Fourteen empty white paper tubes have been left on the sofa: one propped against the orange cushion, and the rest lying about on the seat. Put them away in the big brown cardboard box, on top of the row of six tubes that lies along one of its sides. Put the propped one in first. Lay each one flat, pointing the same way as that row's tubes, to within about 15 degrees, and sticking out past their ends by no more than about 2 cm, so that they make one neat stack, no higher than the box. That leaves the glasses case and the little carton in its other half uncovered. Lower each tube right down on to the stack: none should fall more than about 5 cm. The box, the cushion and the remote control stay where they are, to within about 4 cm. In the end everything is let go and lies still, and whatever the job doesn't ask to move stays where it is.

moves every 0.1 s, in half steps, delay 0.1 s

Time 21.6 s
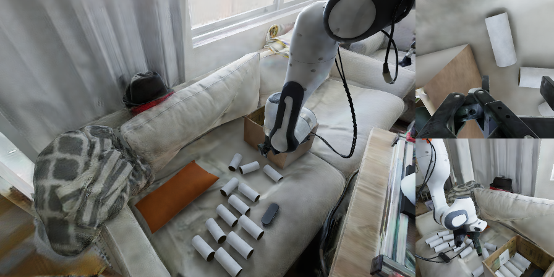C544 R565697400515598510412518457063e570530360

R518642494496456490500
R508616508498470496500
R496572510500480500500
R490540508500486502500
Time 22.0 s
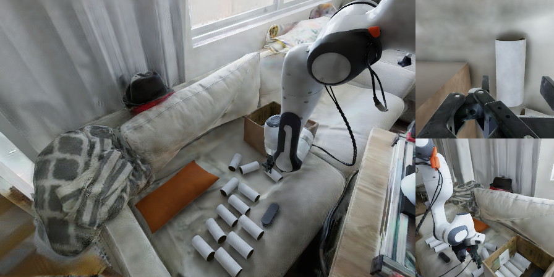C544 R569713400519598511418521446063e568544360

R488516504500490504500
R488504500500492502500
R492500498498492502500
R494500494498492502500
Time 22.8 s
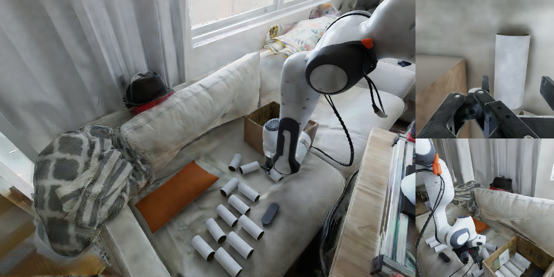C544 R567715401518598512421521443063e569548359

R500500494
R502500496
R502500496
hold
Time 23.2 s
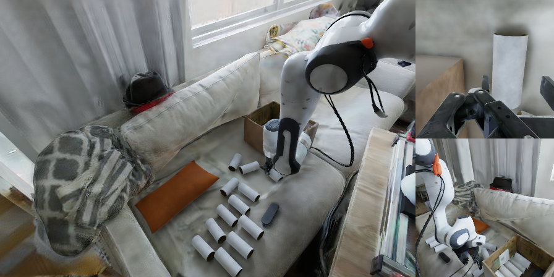C544 R567715401517598511421520443063e569549360

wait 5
R506522504
R510546508
R512564512
R508578516
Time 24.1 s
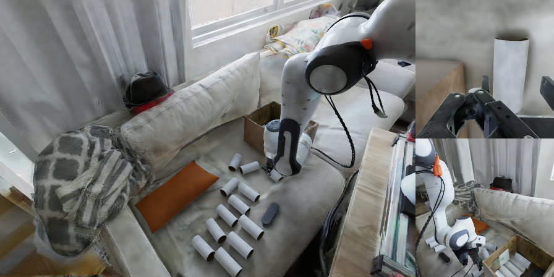C544 R569718400517598511420520443063e570551360

R502570518
R496558516
R492538514502498502460
R490526512502498500460
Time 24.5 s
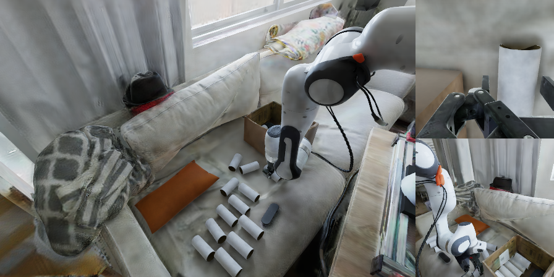C544 R571725401517598511420520443054e572558361

R490516510500498500460
R492514510500500500460
R492482506500500500460
R492452500500500500460
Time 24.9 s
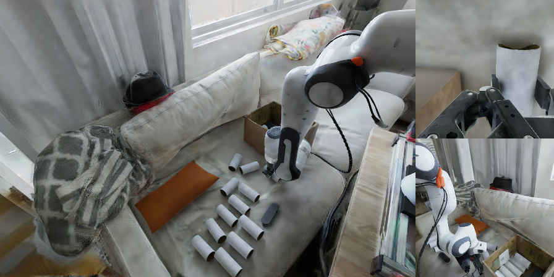C544 R570725402517598511421520443043e572557361

R488398498500508502460
R486348492498516502490
R486306488492534508490
R486278484488550512490
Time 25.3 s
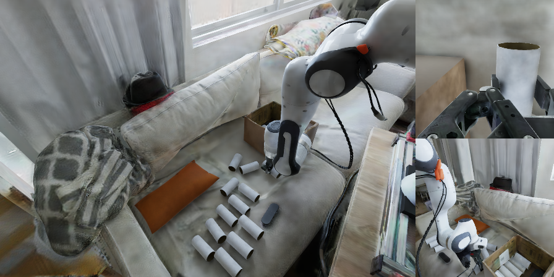C544 R565709404513598511416517449043e573542364

R498268490482566518490
R510266500476576520490
R536284526474582518490
R557304549474586516490
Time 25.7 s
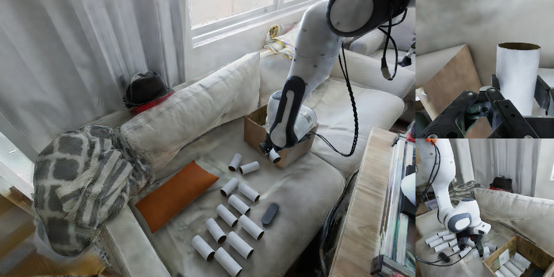C544 R565679411504600501402504481043e585516370

R579350577478588510490
R587392595480588504490
R587456607484588496490
R579506619488588490490
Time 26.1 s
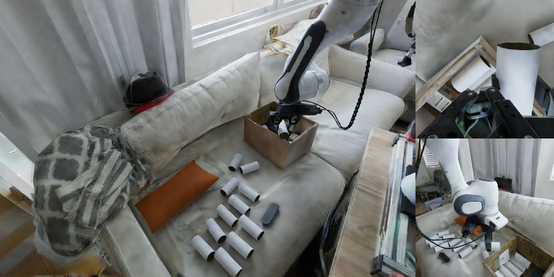C544 R580663428500600492403502524043e599504375

R555564615494582484490
R535608608496576480490
R503656578498570478490
R479688558500566476490
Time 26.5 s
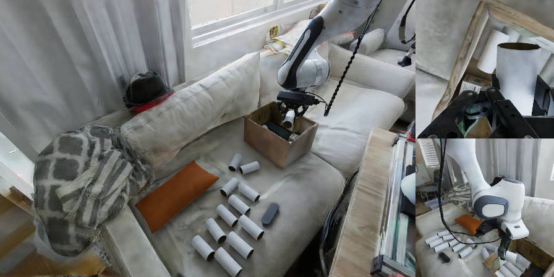C544 R589671441503599490417509555043e600514379

R462696532500558480490
R458692518502548484490
R466666510502532490490
R476638510502520494490
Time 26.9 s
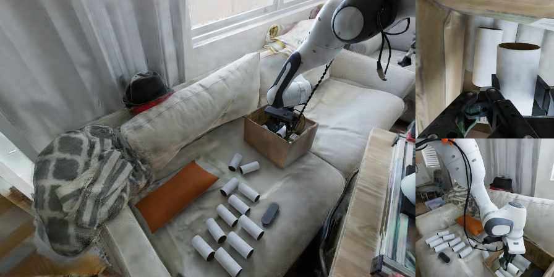C544 R585697443509599488433515573043e594538382

R484600514500512496490
R486572514500510498490
R486542514500508498490
R486522512498506500490
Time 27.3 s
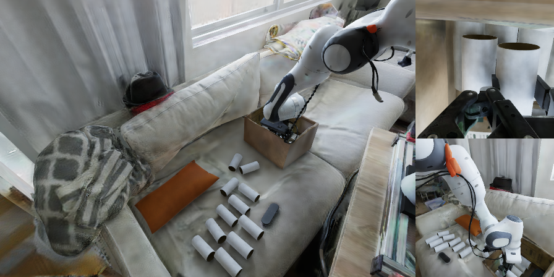C544 R585711443510599489436515575043e594552381

R488510508498506500490
R490504504498506500490
R492504502498506498490
R492504498496506498490
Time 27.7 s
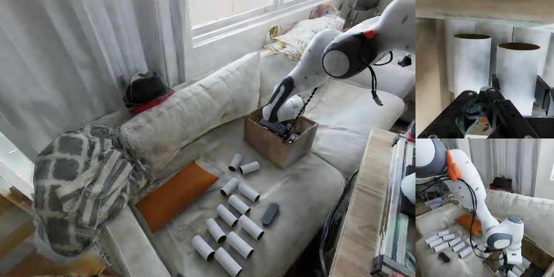C544 R584711444509599489436514575043e594555381

R494504498
R494504500
R496504500
hold
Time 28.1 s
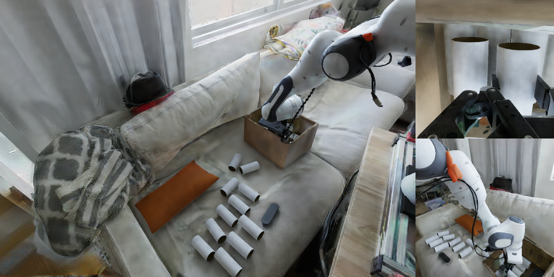C544 R583711444510599487438516577043e594556380

hold
hold
hold
hold
